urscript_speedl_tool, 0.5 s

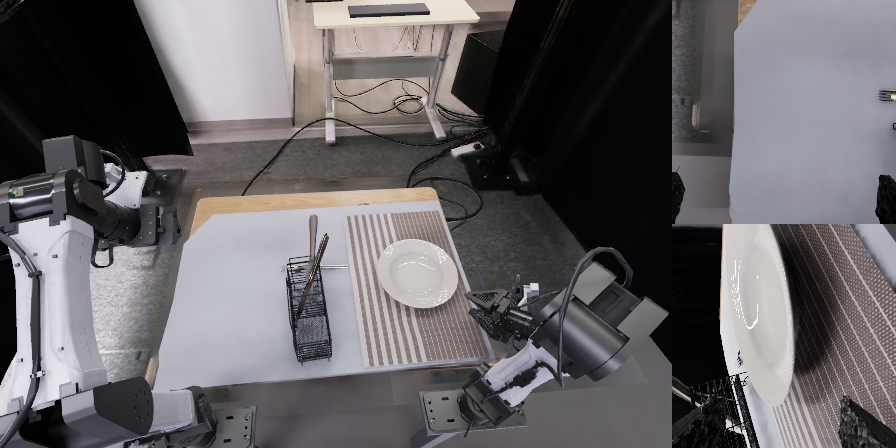R 318 743 356, -63 44 63, 30 90 -32, 56. L -346 494 380, -3 88 48, 100 -2 9, 94. Camera 815, -1 78 63, 100 1 0

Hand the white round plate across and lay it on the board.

speedl(in_tool([-0.004, 0.011, 0.108, 0.00, 0.00, 0.01]), a=5) # right
rq_move(133) # right
speedl(in_tool([0.000, 0.000, 0.000, 0.00, 0.00, 0.00]), a=5) # left
rq_move(0) # left
